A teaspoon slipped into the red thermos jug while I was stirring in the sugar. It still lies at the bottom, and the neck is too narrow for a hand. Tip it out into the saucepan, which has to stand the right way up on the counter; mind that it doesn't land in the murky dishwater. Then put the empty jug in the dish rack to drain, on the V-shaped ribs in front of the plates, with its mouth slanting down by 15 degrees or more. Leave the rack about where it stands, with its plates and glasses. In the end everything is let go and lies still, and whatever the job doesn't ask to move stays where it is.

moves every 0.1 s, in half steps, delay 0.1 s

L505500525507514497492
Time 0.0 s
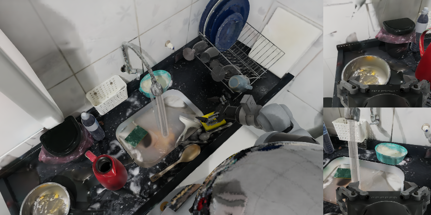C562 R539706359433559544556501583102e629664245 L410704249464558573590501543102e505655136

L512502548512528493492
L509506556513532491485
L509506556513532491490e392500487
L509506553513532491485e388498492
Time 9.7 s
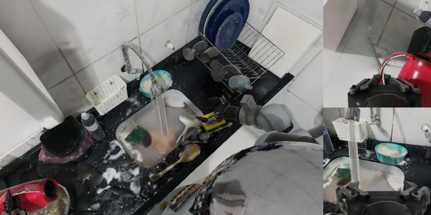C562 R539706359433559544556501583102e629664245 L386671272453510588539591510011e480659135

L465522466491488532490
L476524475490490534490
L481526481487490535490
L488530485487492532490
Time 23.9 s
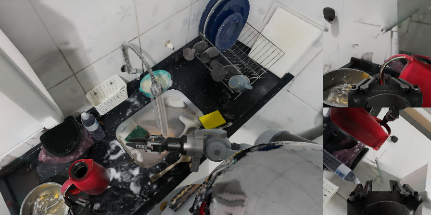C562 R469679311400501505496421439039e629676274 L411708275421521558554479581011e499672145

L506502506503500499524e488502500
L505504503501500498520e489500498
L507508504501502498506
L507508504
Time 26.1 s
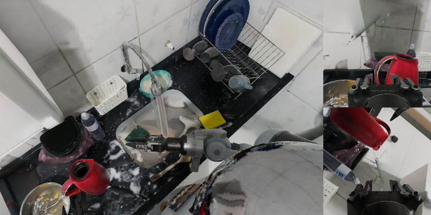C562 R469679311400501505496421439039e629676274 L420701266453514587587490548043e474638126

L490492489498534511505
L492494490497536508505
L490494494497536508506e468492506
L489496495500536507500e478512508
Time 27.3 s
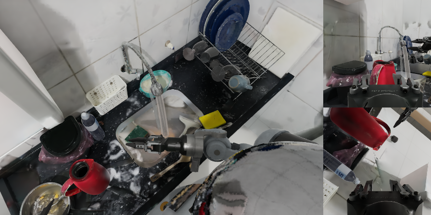C562 R469679311400501505496421439039e629676274 L416694266531507595595499469055e438634138

L494500501504522498505
L482494505502522501500
L484500502500522500500e467530536
L489500502500522500500e475544539
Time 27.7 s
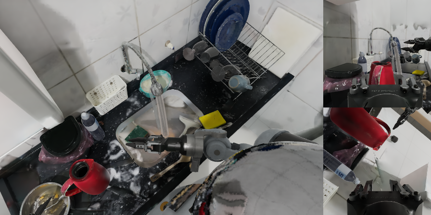C562 R469679311400501505496421439039e629676274 L415693266546505589589499454059e432640144

L485496505504522500500
L491500503502514501500
L491504503
L499504497
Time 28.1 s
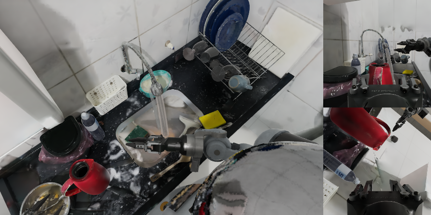C562 R469679311400501505496421439039e629676274 L413692267556503583583501444059e428647151

hold
hold
L506502520500506500500
L511504543500512500500
L506500535500508500500
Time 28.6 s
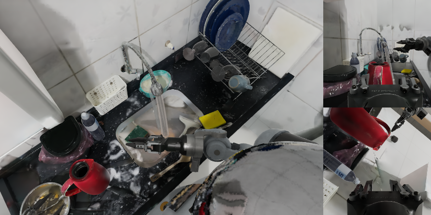C562 R469679311400501505496421439039e629676274 L413693268558504582582500442059e427648152

L509500527e486500515
L516504527500502500500e486494510
L520498525
L511498516
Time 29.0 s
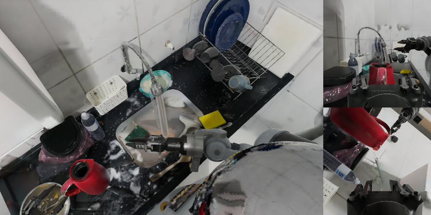C562 R469679311400501505496421439039e629676274 L416694276561504579579500439059e425651156

L510500514
L512500515
L513500513e490490505
L512500510e488488504
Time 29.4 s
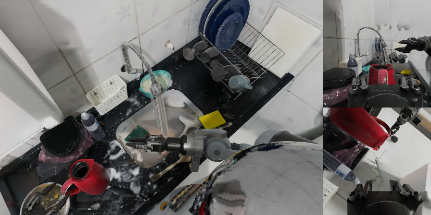C562 R469679311400501505496421439039e629676274 L418694279561504579579500439059e424651157

L509500508
L510498511
L510498511
L509500508
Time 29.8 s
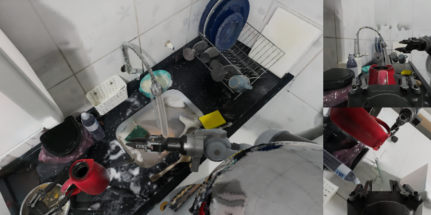C562 R469679311400501505496421439039e629676274 L419694281561504579579500439059e423650158

L505500503500502500460
L503500502500502500460e493494503
L502500501500500500460e494492501
L500500500500500500470
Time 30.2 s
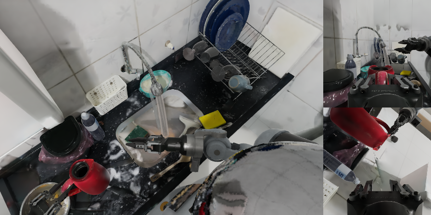C562 R469679311400501505496421439039e629676274 L420694281562504579579500438027e423650158

L500500500500500500478
L500500500500500500478
L500500500500500500478
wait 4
L499474502495494504490
L500448504488488507490
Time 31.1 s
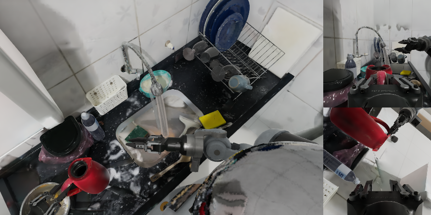C562 R469679311400501505496421439039e629676274 L420693281561505579579500439023e422645158

L509430515486486510490
L525430528487484509490
L536438533486484507490
L543450533481486507490
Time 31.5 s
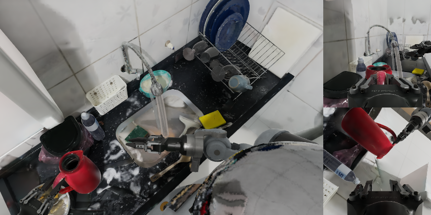C562 R469679311400501505496421439039e629676275 L418681286547517586588500452023e414610158

R480494487517498504500 L543452530483484504490e524382522
R461486475532496506500 L536442537487480506490e540418493
R452484467534494506500 L534440543487478506490
R454484468536494507500 L536444544488476504490
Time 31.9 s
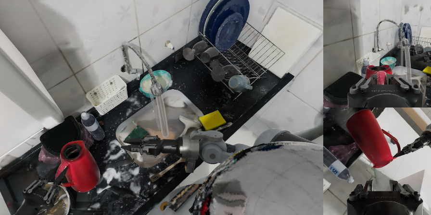C562 R464677308400498503499431427039e625680277 L423672293532531589594499467023e416581167

R453486470536494507500 L538456544492474502490e533452497
R451488469536494504500 L540462545492474502490e524474492
R471492482519498503500 L534472529497488501490
R476492485517498504500 L530476527500490500490
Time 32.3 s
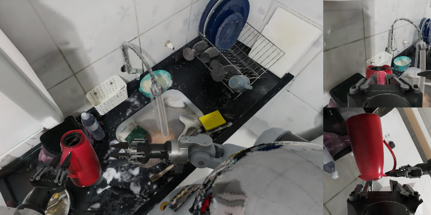C562 R456674302400494498504452412039e618686282 L427665301513539591599499486023e422570168

R471496482522498502500e477516533 L517484530497482501490
R470492481522496502500e477516540 L525480531500484500490
R483498486513496501500 L524488518500494500490
R488500492512498500500 L519490515500494500490
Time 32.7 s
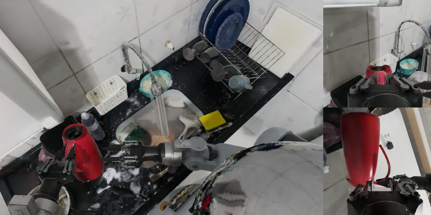C562 R450672299400492496506465407039e614689287 L429663305502541591600500497023e421570168

R487500491512498500500 L511488516500492500490
R485498490511498502500e490504538 L517488518501494498490
R487500491509500501500e492500545 L514490516503494499490
R489502491510498499500 L510490514502494501490
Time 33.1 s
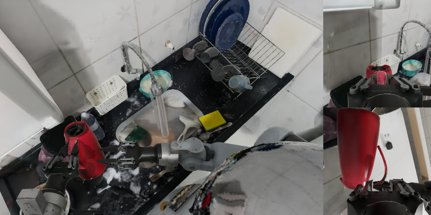C562 R448671297400492495507472404039e612690291 L431662308497542590600500504023e420571169

R491500492509498501500 L511490512
R491502496507498500500 L513488513501496498490
R490502494507498500500e491498540 L509490513501494498490
R493502496e495494544 L511490509
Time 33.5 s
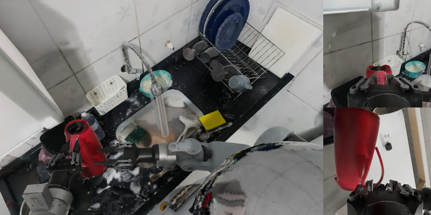C562 R446670296401491493508477403039e610690295 L431662309492543590600500509023e418573171

R498504496 L507492507
R498504499 L504494505
L502494504
R500504500 L502494504
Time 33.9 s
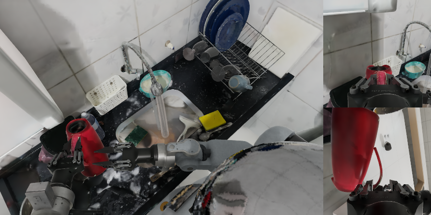C562 R445670296401491493509479403039e610689300 L432661310492543590600500509023e417573172

R500504500 L502494504
L502494504
L501496503
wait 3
R473506497502502497500
R449510494502502494500
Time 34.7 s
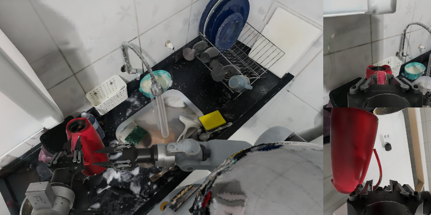C562 R444671296401492493508479403039e609690301 L432661310492542590600500509023e417573171

R462502492e459514526
R469498497e465508537
R464498496
R462496497
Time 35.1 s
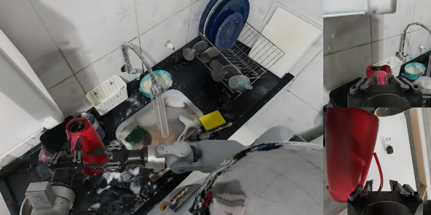C562 R437672295400495494507479402039e601693304 L432661310492542590600500509023e417573171

R478498498e474504526
R482498498e478498534
R481498497
R482496498
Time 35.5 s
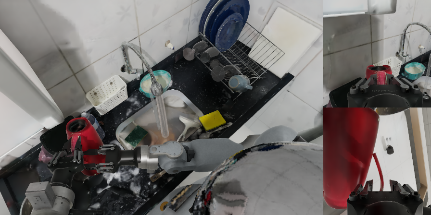C562 R432672294400495494507479402039e595694308 L432661310492542590600500509023e417573171

R485498497
R487498499e483496527
R487498499e483494534
R488496500
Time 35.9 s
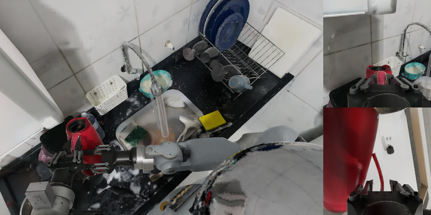C562 R429672294400495494507479403039e592695310 L432661310492542590600500509023e417573171

R489496498
R491496499
R496498500500500500461e493496515
R498498499501500498461e496496514
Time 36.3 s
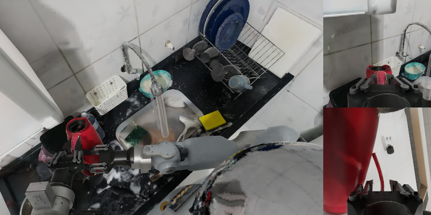C562 R427672294400495494507479402033e589695312 L432661310492542590600500509023e417573171

R501496498502500501473
R500496500500500500489
R500496500499500502489
R500498500500500500489
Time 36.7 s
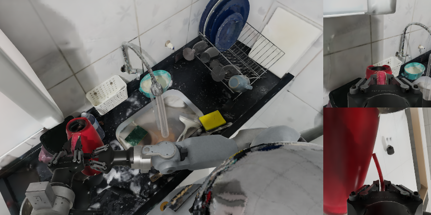C562 R427672294400495494507480402011e589694314 L433661310492542590600500509023e417573171

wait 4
L500500500500500500530
L500500500500500500530
L501502498499500502526
R500496500 L501502498499500502509
R500496500 L504502498
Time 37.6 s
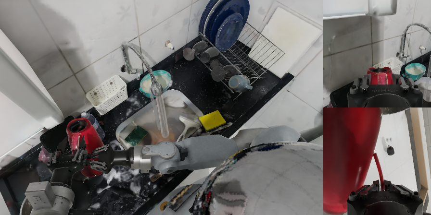C562 R427672294400496494507480402011e589694314 L432660311492542590600500509051e417573171

R500496500 L503504499
R500496500 L501504498
hold
L502488471506508499500
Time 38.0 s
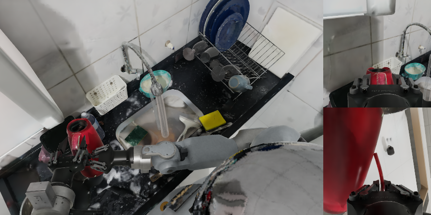C562 R427672294400496494507480402011e589694314 L433660311492542590600500509052e418573171

L506474447512516500500
L494480435512514500500
L488490430510512499500
R517488506483500501490e517490511 L474504429507510500508
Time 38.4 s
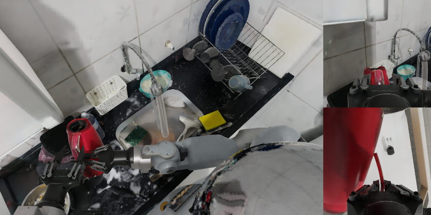C562 R427672294400495494507480402011e589694314 L434656300503535594600500497052e428567163

R535476513467498500490e534486506 L468514432504508500508
R544474516465496499490 L464518434503508499511e525506469
R543474518465496499490 L467518433502508501507e522520459
R542480520463498498490 L466516435504506500509
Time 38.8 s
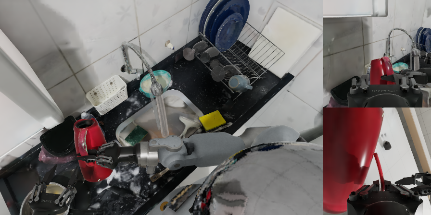C562 R433668296400494493509458410011e595692314 L430659286511532594599499489062e436563159

R543482518463498498490 L467516433504508500506
R543488518464500496490 L475512460e511524469
R542492520464500496490 L484504488e513532461
R539496520463500495490 L498496503
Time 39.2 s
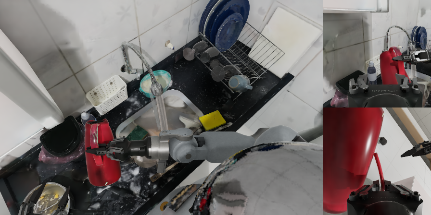C562 R441664300400494494509435425011e604689312 L426661276515530594599500484069e438566154

R538500522463500495490
R538502522463500495490 Le506524475
R538504522463500495490 Le509530470
R539502520464500496490
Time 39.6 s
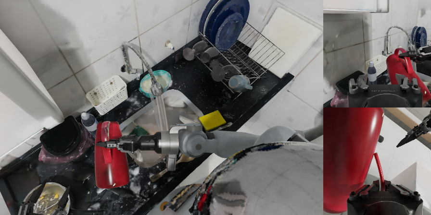C562 R449664305400495496506416446011e613685309 L425661276515530594599500484069e440569150

R539502520464500496490
R539502520463500495490
R539502520463500495490 Le509526475
R541502522464500496490 Le510530473
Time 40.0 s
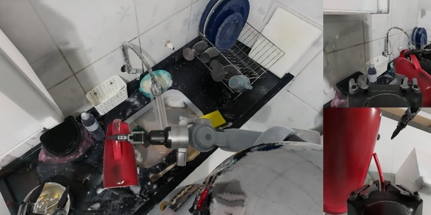C562 R457664310400497498504404472011e621679307 L425661276515530594599500484069e440571149

R543502523464500496490
R549500527464504496490
R555500528464506496490
R560498529465508499490
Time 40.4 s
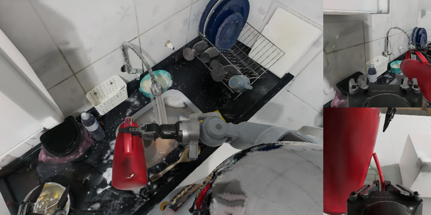C562 R466663316400499501501400499011e630670304 L425661276515530594599500484069e441574146

R562498533469510499490 Le507520481
R544502521479506499490 Le509522482
R544500521481508500490
R554496527476512501490e539446451
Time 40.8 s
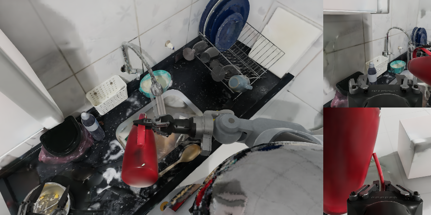C562 R475663322400500507501401516011e639660301 L425661276515530594599500484069e442576144

R551496524479510499490
R553494529483510501490
R557492534482512503490
R557496537481512500490 Le505514489
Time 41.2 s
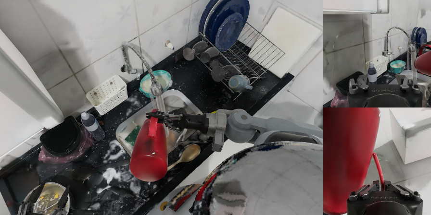C562 R487662330401501517504405532011e647649290 L425661276515530594599500484069e442576144

R554494537483512501490 Le505514489
R555492540486512500490
R554492542488510500490
R552490545491510499490
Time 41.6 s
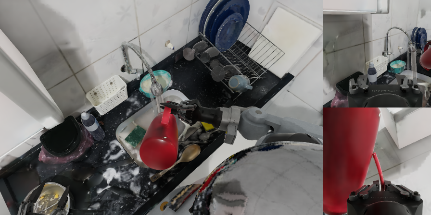C562 R499660339403504526508410543011e650641278 L425661276515530594599500484069e443578143

R551494550492510497490
R550494549494510498490
R547492552496508500490
R548492555497508498490
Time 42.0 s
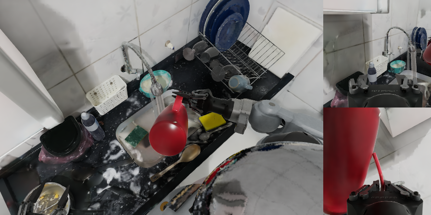C562 R507659348405506532510412546011e650636272 L425661276515530594599500484069e443578143

R547492556499508497490
R545490555499508497490 Le504510493
R547490556499508497490 Le505510492
R545488555501506498490
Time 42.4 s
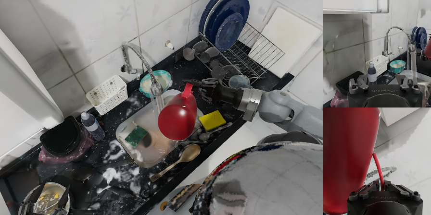C562 R517656360408509538511412547011e651634270 L425661276515530594599500484069e443579142

R545488555500508500490
R546488558498508499490
R544490557499506497490
R544488557501506498490e499506509
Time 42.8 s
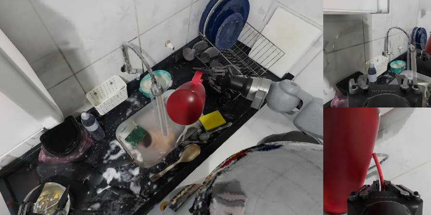C562 R526654372411510543513413547011e651633270 L425661276515530594599500484069e443579142

R546488558501508498490e499508509
R546484558501508498490
R546486558501508498490
R545486560501508498490
